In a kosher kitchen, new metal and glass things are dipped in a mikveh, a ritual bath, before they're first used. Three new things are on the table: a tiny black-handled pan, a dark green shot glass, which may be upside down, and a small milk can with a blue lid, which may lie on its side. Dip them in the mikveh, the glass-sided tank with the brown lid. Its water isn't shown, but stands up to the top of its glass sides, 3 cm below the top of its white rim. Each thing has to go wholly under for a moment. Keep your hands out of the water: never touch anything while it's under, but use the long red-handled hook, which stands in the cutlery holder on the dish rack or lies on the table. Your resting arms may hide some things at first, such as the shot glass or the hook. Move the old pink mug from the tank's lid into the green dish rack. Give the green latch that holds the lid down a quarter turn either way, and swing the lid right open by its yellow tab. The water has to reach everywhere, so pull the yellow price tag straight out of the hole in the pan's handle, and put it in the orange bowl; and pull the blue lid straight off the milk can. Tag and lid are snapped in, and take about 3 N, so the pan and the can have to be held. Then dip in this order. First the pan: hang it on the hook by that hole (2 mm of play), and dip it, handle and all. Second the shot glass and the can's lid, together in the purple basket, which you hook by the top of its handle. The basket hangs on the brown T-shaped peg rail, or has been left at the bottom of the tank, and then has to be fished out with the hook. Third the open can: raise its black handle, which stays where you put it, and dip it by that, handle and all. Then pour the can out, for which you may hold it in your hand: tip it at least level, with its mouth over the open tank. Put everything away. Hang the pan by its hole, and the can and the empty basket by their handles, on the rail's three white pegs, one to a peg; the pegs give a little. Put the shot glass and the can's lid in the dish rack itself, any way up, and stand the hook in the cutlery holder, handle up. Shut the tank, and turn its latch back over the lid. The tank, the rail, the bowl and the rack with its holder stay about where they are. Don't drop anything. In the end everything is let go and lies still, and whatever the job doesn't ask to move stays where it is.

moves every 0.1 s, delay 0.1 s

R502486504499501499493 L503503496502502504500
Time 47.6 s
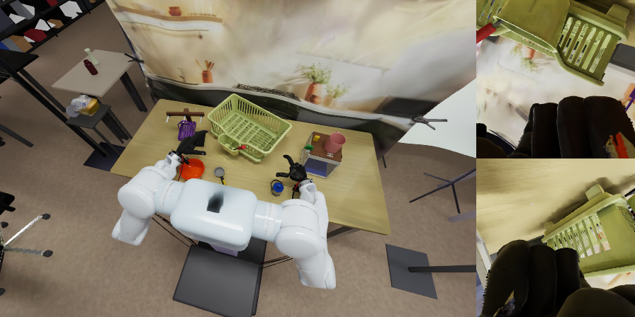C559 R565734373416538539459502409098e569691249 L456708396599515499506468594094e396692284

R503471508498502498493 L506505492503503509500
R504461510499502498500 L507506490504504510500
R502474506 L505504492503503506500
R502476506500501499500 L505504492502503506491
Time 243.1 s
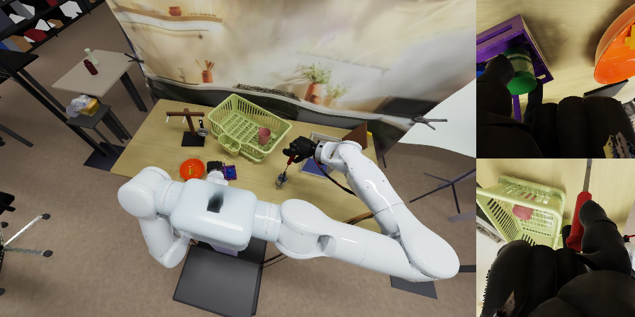C559 R560679357463591483547502412015e609627256 L472748374530595511464500593030e433695267

R508491502501502500490 L495479499
R512487503501503500490 L494477499
R518480506500504500490 L487475498
R523474507500505499490 L482475497
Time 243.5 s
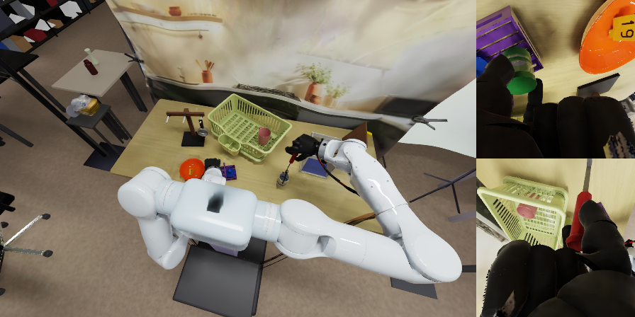C559 R563674358462591484544502410015e609626254 L469738373530595511464501593030e432695266

R529467509501507499490 L487471506500502501490
R532463509501507499490 L496466515499504502490
R535459510501508499490 L507458527500505502490
R536456511501508500490 L513454533500506502490
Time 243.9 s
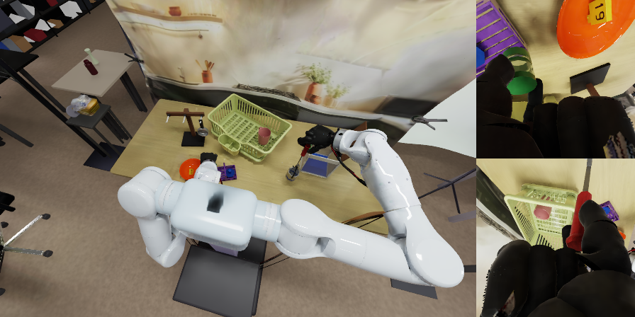C559 R575660361461591487535501406015e609626255 L466726378528596506470503595030e434697272

R535456512501508500490 L517453535500507502490
R536457512502508499490 L517454536500506502490
R535459513502508500490 L518459538499506503490
R534461514501509500490 L519462540499506503490
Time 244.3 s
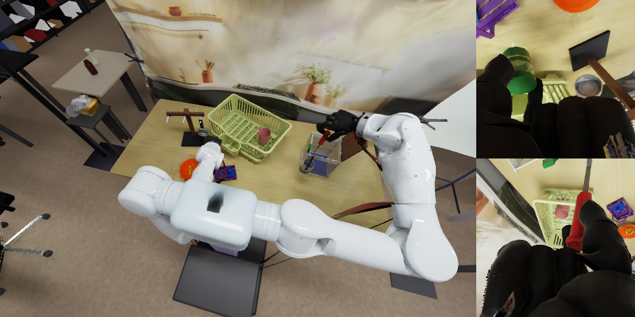C559 R588645364461592491526501403015e610628259 L472710390524597501478504598030e442701290

R528470515501508500490 L517470537499505502490
R523477516502507501490 L515476532499503502490
R521482515501507501490 L513480529498503503490
R521487516500508500490 L515483530498504502490e512488541
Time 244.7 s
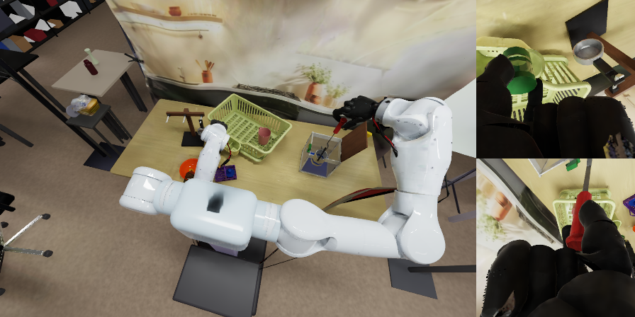C559 R599634370460592495515502401015e611631269 L479699403520598497485506599030e453699311

R521490519501509500490 L514485532499503502490e509486540
R520492520501509501490 L512486532499502504490
R520498523500509501490e498508526 L514491532498504504490
R520503526500510500490e497509527 L517495533497505503490
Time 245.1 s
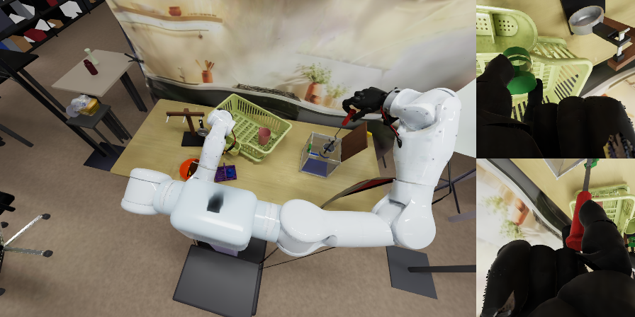C559 R609631378461592502501502400015e611633279 L485693418515599493490508599030e457693327

R514505521500508501490 L512498526498504502490
R513509520500508501490 L513505524498505502490
R515514524500509501490 L515513527498507503490
R510514518499506501490 L510511520498506503490e493491519
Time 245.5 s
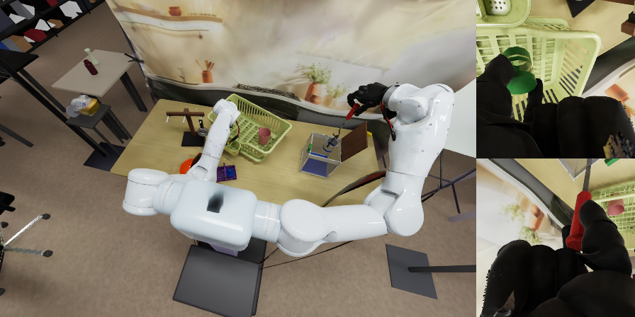C559 R614633386461592507490503401015e610635285 L491695427512599489497511599030e459688336

R507518513499505501490 L507517515498506502490e489495514
R507521513500505500490 L509524517499508503490
R506523512499504500490 L509527514498507503490
R504524508 L509528512498507503490
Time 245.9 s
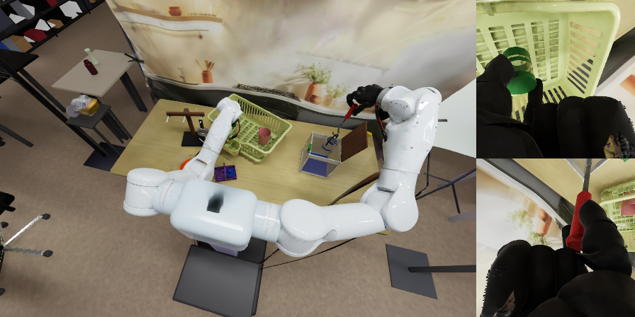C559 R618640392462592510482503402015e610637287 L495703435508599486507513599030e456685341

R503525506499502500490 L510531512499509502490
R504528504499503500490 L509534511498509502490
R501517502 L504521506499505502490
R501521500 L504521506499504502490
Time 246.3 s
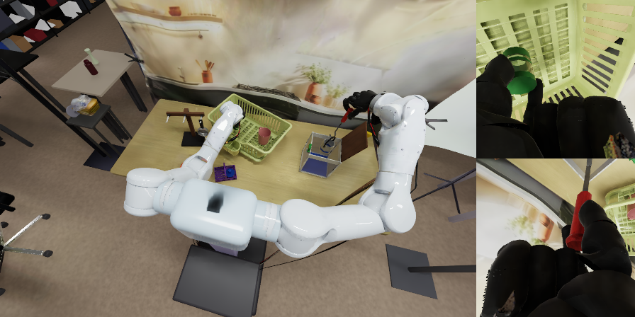C559 R619649395461592510479502402015e610640286 L499715439504598483518516597030e455683344

R501528501 L507528509499506502490e494495509
R501529500 L503527506499505502490e494496508
R500531499 L500521503
R500534500 L501521501
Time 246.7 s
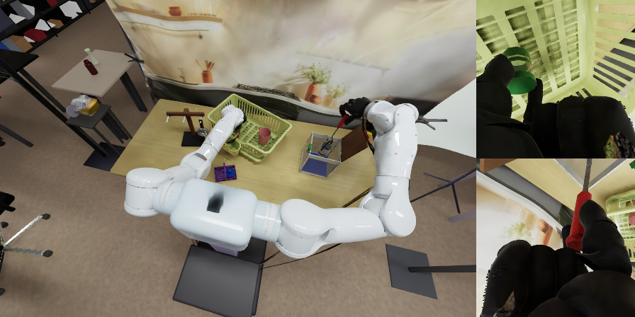C559 R619657395461592511479503402015e610641283 L501724442502598482524517596030e453682346

R501528498 L499517500
R500526498 L498518499
R501526500 L499519499
R500526499e498509498 L499519498
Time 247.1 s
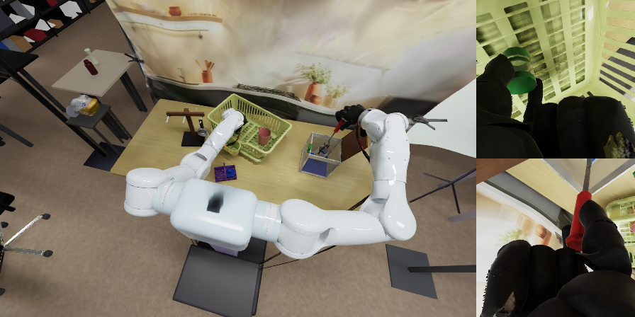C559 R619669395462592511479503402015e610644281 L501731442502598483524516596030e453682346

R500521499 L499510499499500501522
R499516500 L499504499500500501522
R499515500 L500500500500500501517
R500513500
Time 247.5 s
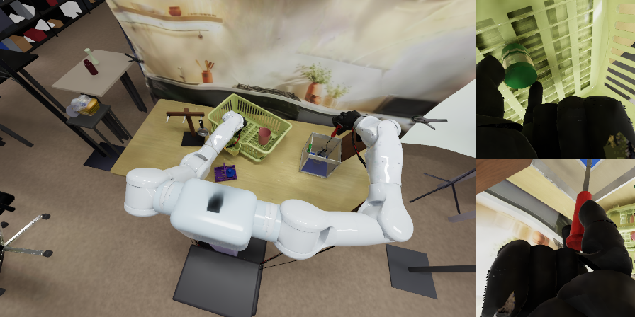C559 R619676395462592511479503402015e609646280 L501734442501598482523517596045e453682346

R500508500
R500507500
R501508500
R501510500
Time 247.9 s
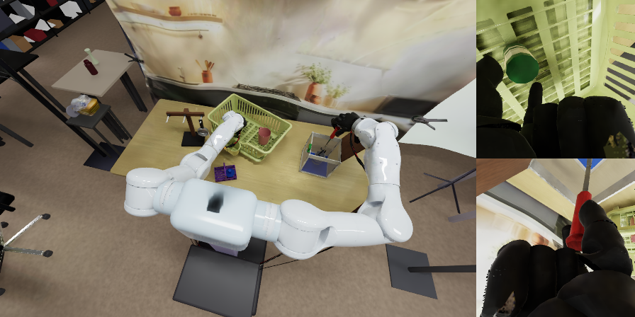C559 R619678395462592511479503402015e609646279 L501734442501598482523517596046e453682346

R501509500
R500508500
R500507500
R500505500
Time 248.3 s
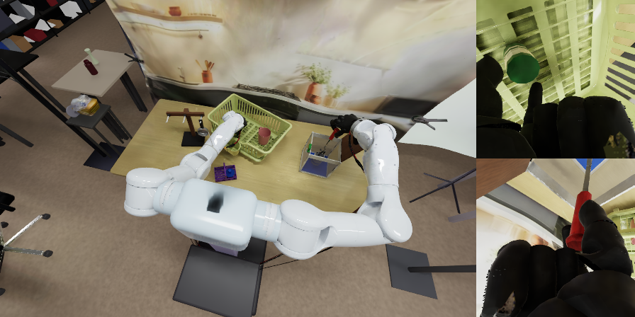C559 R619681395462592511479503402015e609647279 L501734442500598482523518596046e453682346

R501503500
R501503500
R500503500
hold
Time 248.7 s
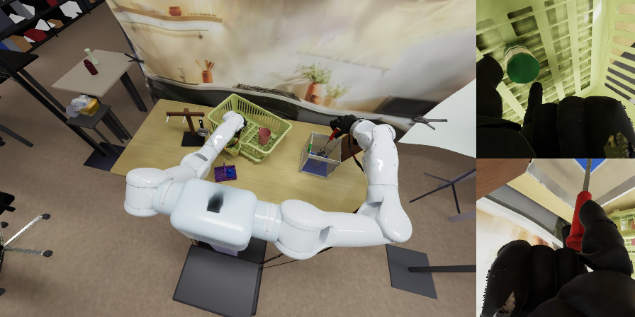C559 R619681395462592511479502402015e609647279 L501734442500598482523518596046e453682346

hold
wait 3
R500498500 L500487500
R500496500 L500474500
R500491500 L501465501501501498500
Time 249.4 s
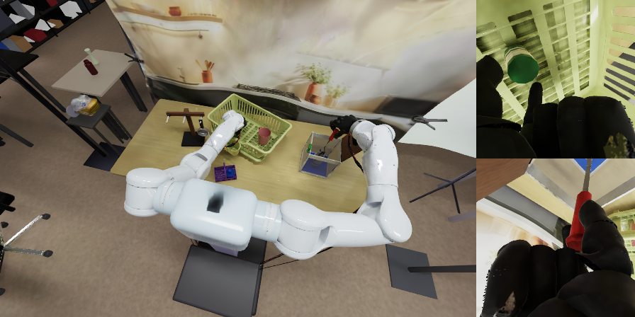C559 R619682395462592510479502402015e609647279 L500730441499598481523518595046e453682346

R500486500 L499464500
R500482501 L495465497501500497500
R499480501 L493465494501501496500
R499479501 L490467492501501497500
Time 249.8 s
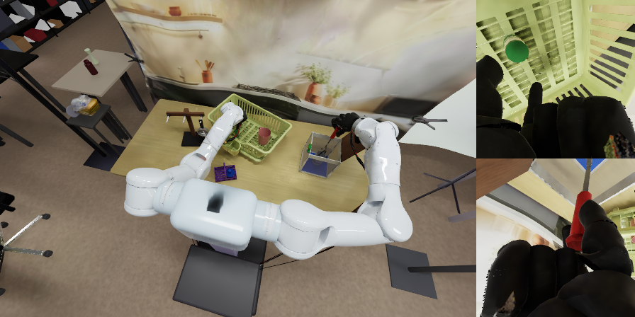C559 R620677395462592510479502402015e609646280 L500717440502598482526517595046e453683346

R499472500 L482467483501502494500
R499465500 L475467475501504491500
R500460501 L470478474501503491500
R500461502 L472488475501503492500
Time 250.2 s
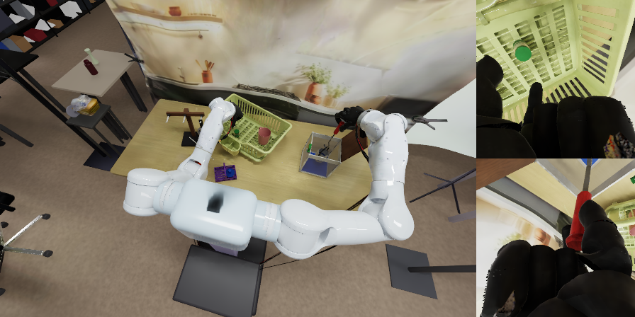C559 R619664395462592509479501402015e610644282 L492702431511598483533513594046e448689340

R500472502 L480496482500502495500
R500475501 L480498482500502495496
R500474499 L477499476500503493500
R500471500 L473501476500502493500
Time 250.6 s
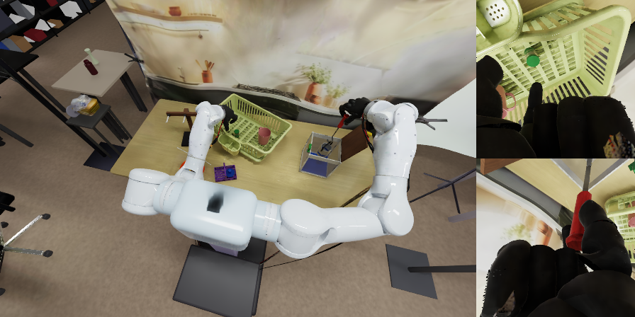C559 R619655395462592510479501402015e610642285 L485701423518597482538510592046e444694333

R499471498 L473501475501503492500e472514477
R498472497500499500490 L472501474501503492500e466512476
R498471496500498500490 L470502474500503493500
R495472494501497500490 L472501474500503493500
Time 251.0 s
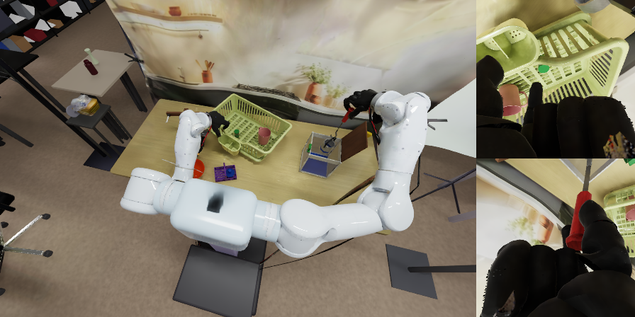C559 R618645394462592509480501402015e609639288 L475701412528594481544505590045e433699323

R494473491501497500490 L471501474501502493500
R493474490501497500490 L472501474501503493500e459503471
R490473485501496500490 L482502485500501496500e462499484
R486473479501494500490 L490503496
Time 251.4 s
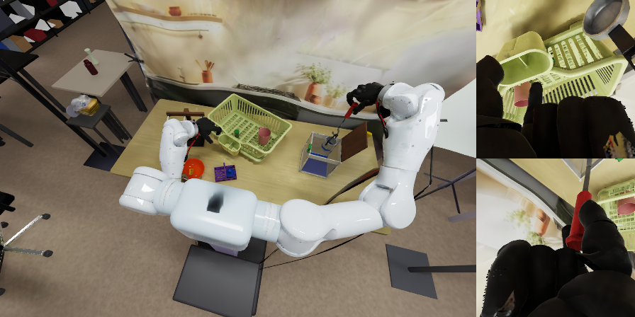C559 R615634389460592507485501401015e609636289 L465701402537591480548500588045e423701313

R490480483501495499490
R488484482501495499490
R481485476500493500490 Le487497500
R486488481500494499490 Le485497501
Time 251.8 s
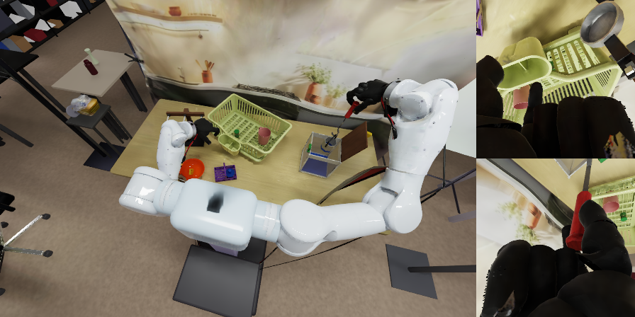C559 R609627382460591504493501400015e610634286 L465701402538590480548499588045e419701312

R484495482501494499490 L499501499
R477499478501492500490
R486500484500495499490
R485508489499496499490
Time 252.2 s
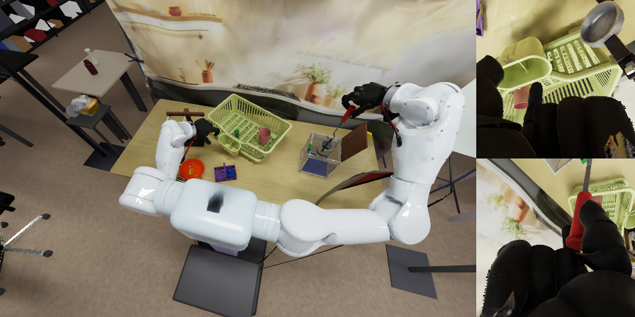C559 R601625374460592501502502400015e611633278 L465701402537591480548500588045e416700312

R477516486500494499490 Le489497501
R484512490500496499490 Le489497501
R486517493499497499490
R480523494500496500490
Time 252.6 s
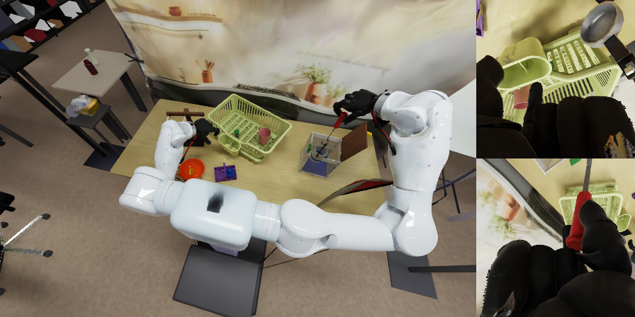C559 R594630371460592499509503400015e611633271 L464701402537591480548500588045e414700312

R482524493499496500490
R483527494498496499490
R481529496499496499490
R480532495499496500490
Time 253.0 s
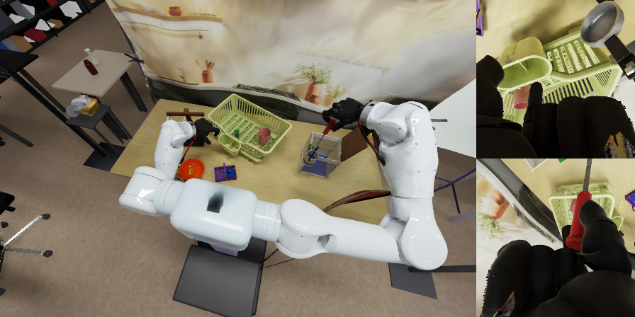C559 R586640369460592497514503401015e611630263 L465701402537591480548500588045e414700312

R481532495498497500490
R481533496498497499490
R480533497499496500490
R488521497 Le494498501
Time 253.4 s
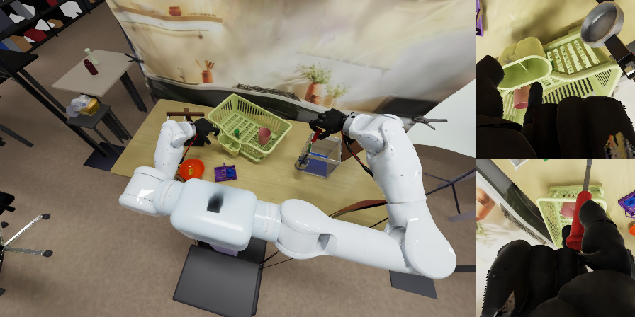C559 R579651368461592495518503402015e610628259 L465701402537591480548500588045e413700312

R489521497499498500490 Le494498501
R485525498500497499490
R480533496498496500490
R481533497499497500490
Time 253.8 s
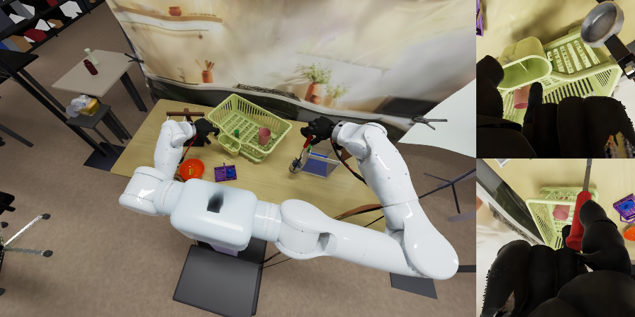C559 R574661368461592494522503403015e610627258 L465701402537591480548500588045e412699313

R481533497499497500490
R483529496499497501490
R485529497499497501490
R486531497
